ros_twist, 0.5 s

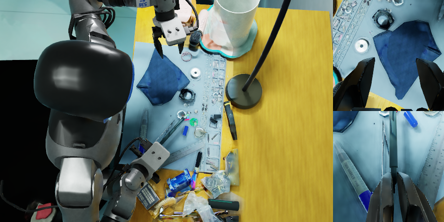R 128 -23 34, 33 67 -67, 78 -59 -20, 6. L 153 234 119, 18 -52 -83, -93 -37 3, 48. Camera 165 -155 915, -2 27 -96, 100 6 0

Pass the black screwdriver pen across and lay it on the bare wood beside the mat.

right_twist: {linear: {x: 0.001, y: 0.046, z: 0.022}, angular: {x: -0.05, y: -0.06, z: 0.16}}
right_gripper: {position: 0.000}
left_twist: {linear: {x: -0.004, y: -0.015, z: -0.015}, angular: {x: 0.09, y: 0.04, z: -0.26}}
left_gripper: {position: 0.042}
